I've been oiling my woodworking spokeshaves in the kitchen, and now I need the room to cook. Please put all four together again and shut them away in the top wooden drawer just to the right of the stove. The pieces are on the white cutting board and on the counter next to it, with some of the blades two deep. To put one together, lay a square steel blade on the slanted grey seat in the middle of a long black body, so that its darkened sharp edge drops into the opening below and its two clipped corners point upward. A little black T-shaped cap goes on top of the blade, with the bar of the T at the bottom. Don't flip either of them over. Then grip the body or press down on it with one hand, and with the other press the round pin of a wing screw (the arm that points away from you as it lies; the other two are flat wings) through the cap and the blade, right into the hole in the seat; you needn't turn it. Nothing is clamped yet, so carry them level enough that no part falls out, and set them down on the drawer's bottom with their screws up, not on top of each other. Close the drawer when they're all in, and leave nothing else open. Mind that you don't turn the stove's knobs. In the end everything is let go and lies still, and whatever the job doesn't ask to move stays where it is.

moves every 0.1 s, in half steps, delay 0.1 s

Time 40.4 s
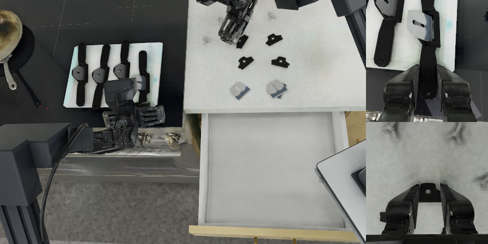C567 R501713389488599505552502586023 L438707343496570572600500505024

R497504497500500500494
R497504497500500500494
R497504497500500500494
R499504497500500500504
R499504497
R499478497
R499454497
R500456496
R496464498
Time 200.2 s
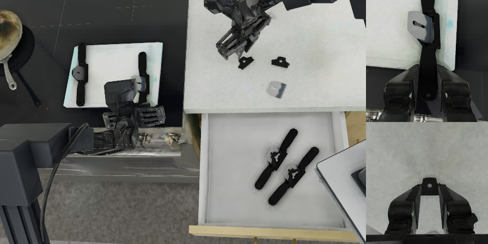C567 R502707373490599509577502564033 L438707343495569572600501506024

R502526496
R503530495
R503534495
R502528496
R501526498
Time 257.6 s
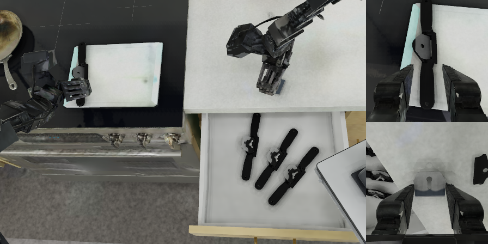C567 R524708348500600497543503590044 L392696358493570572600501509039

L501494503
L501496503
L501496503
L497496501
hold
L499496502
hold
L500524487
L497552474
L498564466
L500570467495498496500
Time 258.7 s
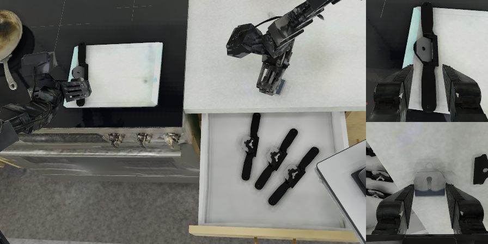C567 R524708348500600497543503590044 L391699357493567574600502508039

L505562476
L508548482495500497500
L507530485
L505520489
L505520489
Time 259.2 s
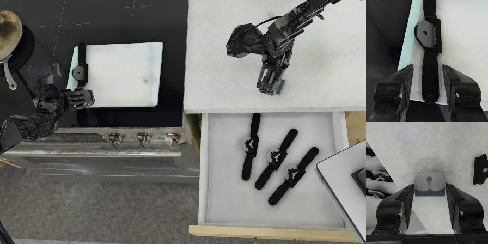C567 R524708348500600497543503590044 L391704356493568573600501510039

L505518489496502500472
L505520489496502500472
L504516491496502500484
L504514491
L503514493
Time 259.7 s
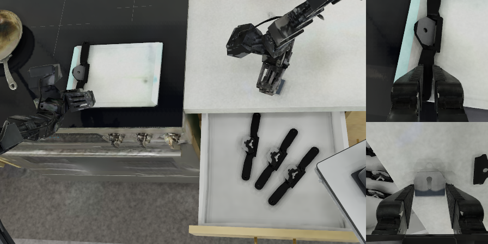C567 R524708348500600497543503590044 L391705355493568573600501509012

L502512492
L502512492
L517486488
L534460485
L537448486
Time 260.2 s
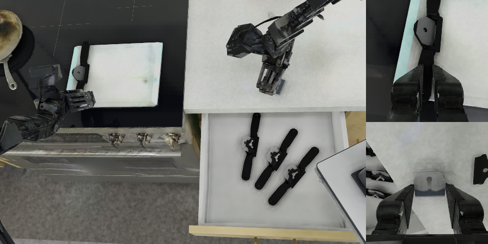C567 R524708348500600497543503590044 L392705353493570571600500510012

L558450494
L575460495506502501500
L587468494507502499500
R470490504504494506500 L589470493507502499500
R443480509508488512500 L586472491507502499500
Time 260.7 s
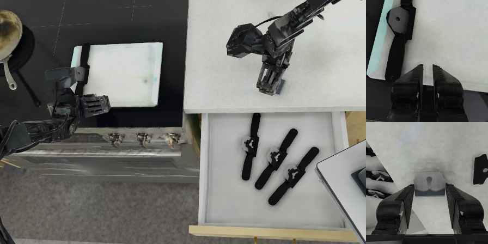C567 R523708348499600497542503591044 L406703348494571570600501508012

R420474511508484517500 L584472490507500499500
R439480512507488514500 L561472497507500499500
R439478513507490514500 L559474497
R430476514508488517500 L565474493
R413470517509486519500 L581474491504502500500
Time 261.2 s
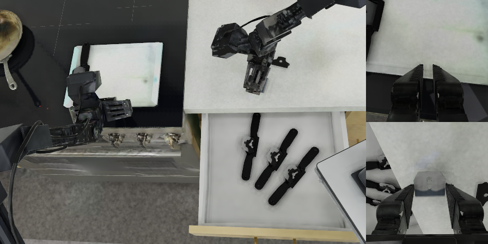C567 R510704349489599501532503595044 L420702345494571571600501508012

R437478513507490514500 L565474497504504500500
R436480514507490514500 L559480497504504500500
R427478515508488517500 L556486493506502501500
R414476515509486519500 L571490489506502501500
R434482509507490514500 L558490494
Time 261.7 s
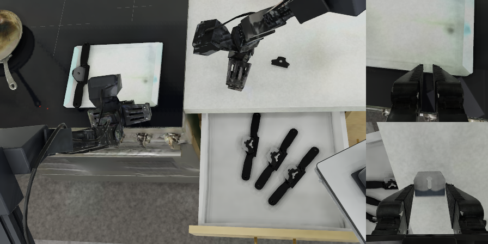C567 R495700351478597504521501598044 L433702342494570571600501507012

R435486512507492514500 L535506496
R427488515508490517500 L512522499
R414488513507486519500 L507534499
R439494507505492513500 L507520503
R439496507503492512500 L507504508
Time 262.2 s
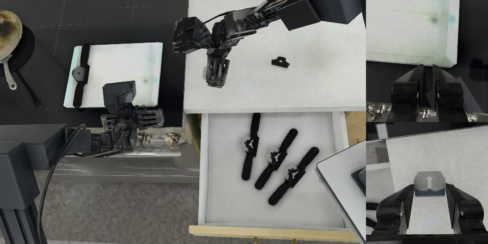C567 R481696353467594506512498599044 L437707340494570571600502506012

R427496510504490515500 L508494510
R413496512507488519500 L509492509
R438500506505492513500 L507490510
R436500505505494513500 L507492508
R426500512507492514500 L507492508
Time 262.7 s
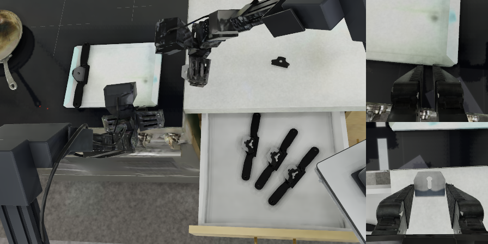C567 R468696355457590507505495600044 L437708341494570571600502506012

R411500512508490517500 L506494505
R435498507505492513500 L505494503
R436498505505492513500 L504496502501500498513
R427500510506492516500 L499496502501500498513
R421502509506492516500 L499496502500500500508
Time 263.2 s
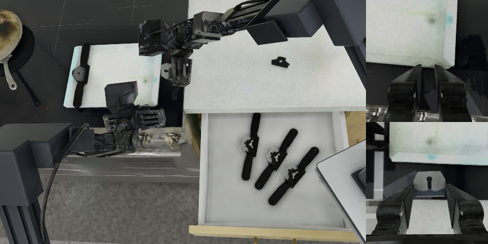C567 R453696357448585508498490599044 L438707341495569572600501506024

R435500507505494513500 L497496501
R449510501504496511500 L497496501
R457518498503498508500 L499496502
R461518498501500507500 L499496502
R466514497 L498496504
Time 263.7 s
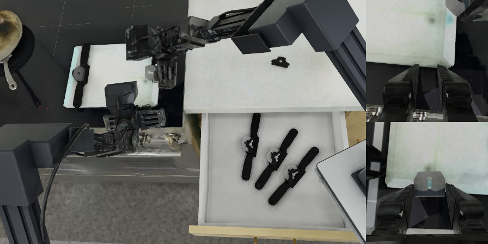C567 R443698357442581508495487599044 L438707341495570572600501506025

R472512498500500504500
R476510500
R476508500503498503500
R476506500
R477508498
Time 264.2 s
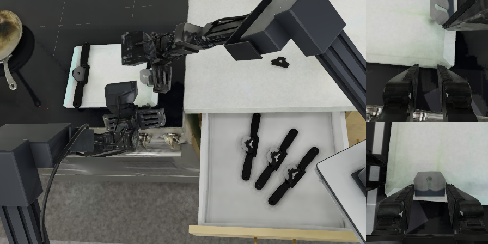C567 R439701356441580508494486599044 L438707341495569572600501506025

R478504499502500505500
R485502500
R488500501
R490496502 L498500499500500500487
R493498501 L498500499500500500487
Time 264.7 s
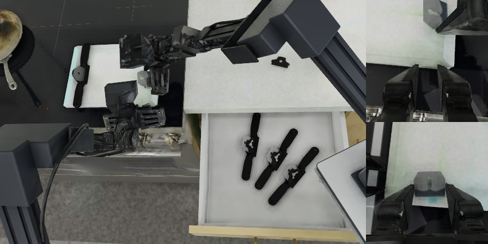C567 R438702356440580508494485599044 L438707341495569572600501506020

R490496502 L500500500500500500492
R492496503
R493498501
R496500498
R496500498
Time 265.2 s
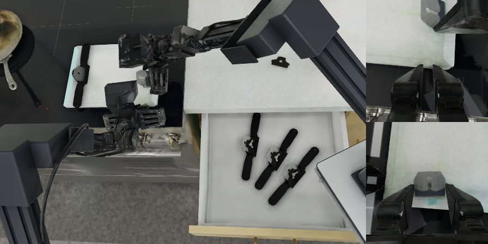C567 R437702356439579509495485599044 L438707341495569572600501506012

hold
hold
hold
R525494498 L478480501500500500528
R549488499 L454462503500500500527
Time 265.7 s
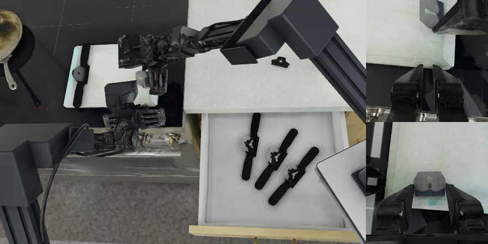C567 R437703356439579508494485599044 L438706342496569572600501505023

R566482500 L437454502500498500516
R573470510 L428472504
R578470512497506501500 L426486512
R575474509 L426496516
R549480503 L425494525
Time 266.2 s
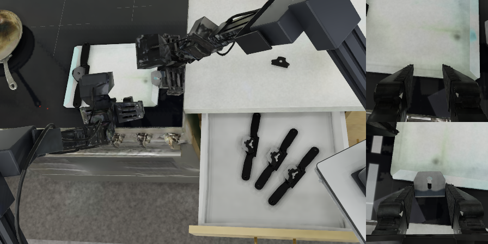C567 R451700355440580508492485599044 L423699345495569572600501506039

R528486502 L423496528500502500500
R513490500 L426500527
R511492501 L424506526
R507490503 L428514522
R508490502 L433516520
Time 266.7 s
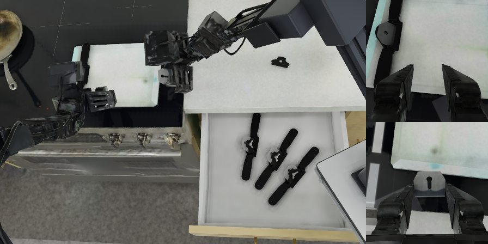C567 R453699355440579508494485599044 L406696352496568573600500506039

R509494504 L455516512
R507496503 L463516509
R505500503 L468518507
L469516510496502498500
L469516505
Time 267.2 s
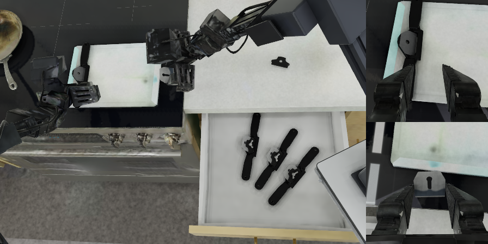C567 R454698355440579508494486599044 L397696355496568573600500505039

L474516503
L479516503
L483518503
L484516501
L484514501
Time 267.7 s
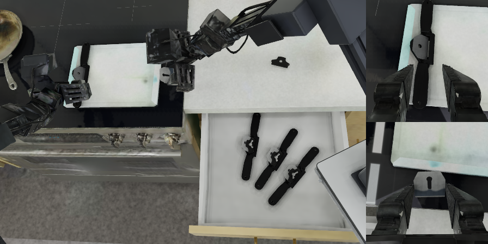C567 R454698355440579508494486599044 L393696357497568573600501504039

L485516500
L487516499
L495516497
L499516497
L497516497
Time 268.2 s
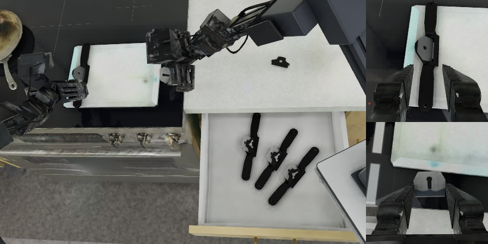C567 R454698355440579508494486599044 L391696358497568573600501504039

L499516497
L500518496
L499512497
L500506500
hold
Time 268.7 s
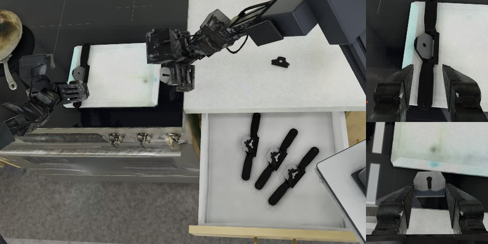C567 R454698355440579508494486599044 L391697357497569572600500504039

hold
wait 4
L497524488502508501500
L495544478502514501500
L493550472500514500500
L494542480498508499500
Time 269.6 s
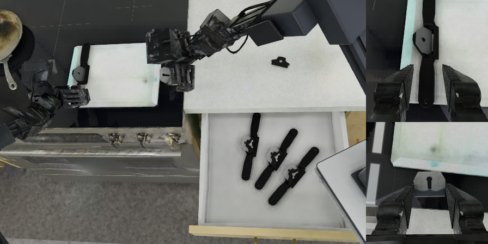C567 R454698355440579508494486599044 L390703355501569573600500499039

L502532490
L505518498
L506506501
L504502502
L504500502
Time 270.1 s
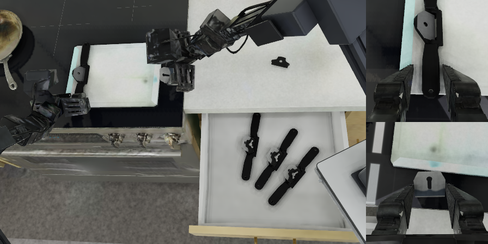C567 R454698355440579508494486599044 L389707353502569572600500498039

L504500500502502501473
L504500502502502501473
L504500500500502500484
L505502498500502500488
L503502499500500500488
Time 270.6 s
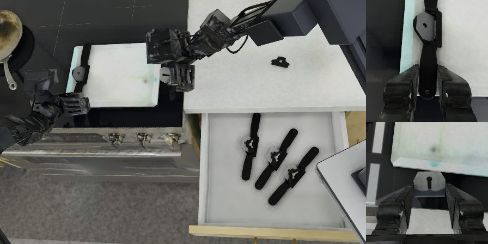C567 R454698355440579508494486599044 L389707353502569573600501497024

L503502499500500500488
L503486499
L503472499
L503460499
L502448501
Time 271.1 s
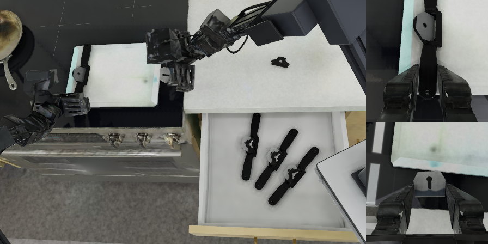C567 R454698355440579508494486599044 L390707352502570572600499497024

L499450506
L498462508
L500472509
L500472509
L498474508
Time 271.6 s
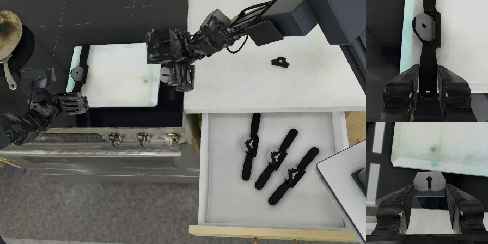C567 R454698355440579508494486599044 L390704352502570571600500497024

L500474509
L500476509
L500486504
L501494503
L500500500
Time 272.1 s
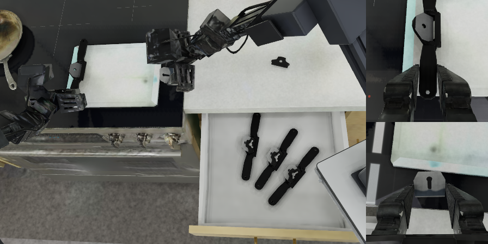C567 R454698355440579508494486599044 L389700353502569573600501497024

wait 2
L529500494
L557498487500498500490
L576498484
L585500484499496497490
L580502480499494497490
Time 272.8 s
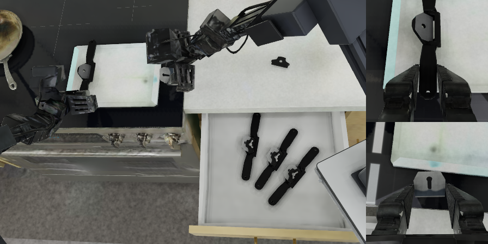C567 R454698355440579508494486599044 L401700351501569572600501497024

L574504479499492497490
L574504479501492498490
L577504481501492498490
L575502480501494498490
L575502480501494498490
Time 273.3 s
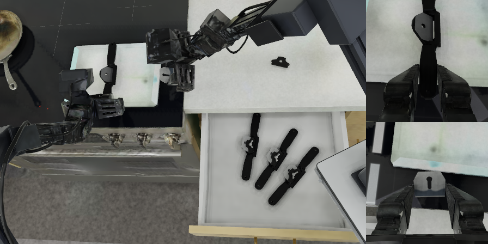C567 R454698355440579508494486599044 L418700347498569572600501501024

L576504478501494498490
L574506479
L575516477498496499490
L572524478498494499490
L550524482
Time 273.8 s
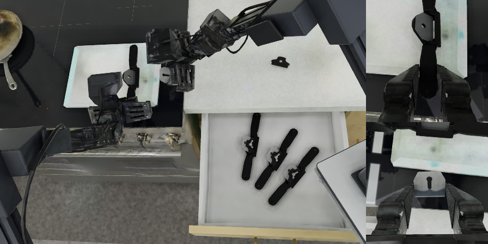C567 R454698355440579508494486599044 L434700344496568573600500505024

L525542485
L502564486
L492558488
L491538491
R478504501 L493524497
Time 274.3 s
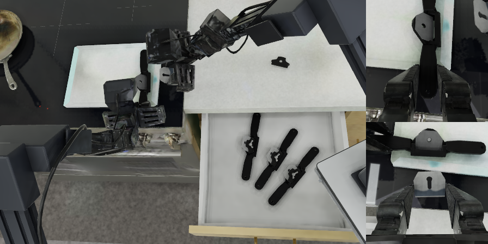C567 R454698355440579508494486599044 L439704342496569573600500505024

R453508498 L491524496
R439510498 L491522496497500501514
R441510495 L493522497
R449510496 L494520495497500501496
R467508500 L494514495497498501490
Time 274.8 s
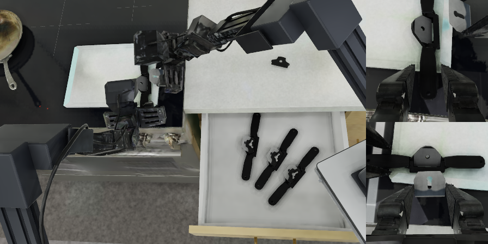C567 R445700355440579508495486599044 L438706342496569573600500505031

R473506501 L497508497499500502495
R471504500 L497504497
R471504500 L499504497
R470504497 L499502497
R472504498
